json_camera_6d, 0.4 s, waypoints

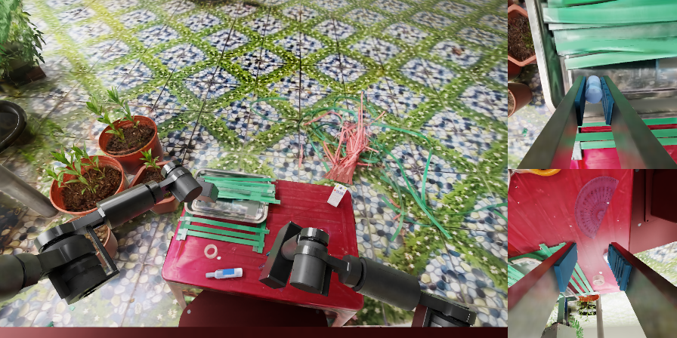R 40 270 697, -24 48 84, -42 73 -53, 37. L -184 108 876, 6 35 93, 98 17 -13, 17. Base. Camera 815, 0 -59 -81
{"right": {"position": [0.040, 0.270, 0.697], "rotation": [0.874, 0.485, -0.027, -0.423, 0.732, -0.534], "gripper": 0.037}, "left": {"position": [-0.184, 0.108, 0.876], "rotation": [0.207, -0.919, 0.335, 0.977, 0.173, -0.128], "gripper": 0.017}, "base": [0.000, 0.000, 0.000]}

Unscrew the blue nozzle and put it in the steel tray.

{"right": {"position": [0.040, 0.270, 0.697], "rotation": [0.874, 0.485, -0.027, -0.423, 0.732, -0.534], "gripper": 0.036}, "left": {"position": [-0.187, 0.112, 0.882], "rotation": [0.207, -0.919, 0.336, 0.977, 0.175, -0.124], "gripper": 0.011}, "base": [0.000, 0.000, 0.001]}
